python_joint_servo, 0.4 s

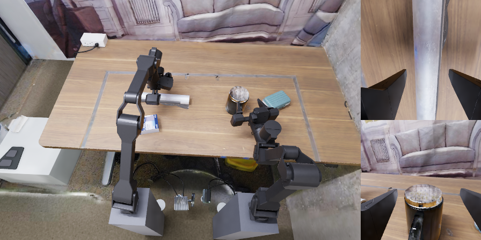R joints -2 93 21 73 -14 0, 404 -219 155, 98 22 1, 22 -98 1, 85. L joints -7 137 130 -72 1 86, 505 186 73, 18 -4 -98, -98 5 -18, 57. Camera -134 34 903, 51 3 -86, 5 -100 -1
right.servo_j([-0.027, 1.628, 0.366, 1.276, -0.246, -0.005])
right.gripper.move(0.085)
left.servo_j([-0.125, 2.396, 2.263, -1.254, 0.016, 1.501])
left.gripper.move(0.057)

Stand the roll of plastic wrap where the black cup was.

right.servo_j([-0.027, 1.619, 0.361, 1.272, -0.243, -0.006])
right.gripper.move(0.086)
left.servo_j([-0.124, 2.400, 2.252, -1.238, 0.021, 1.500])
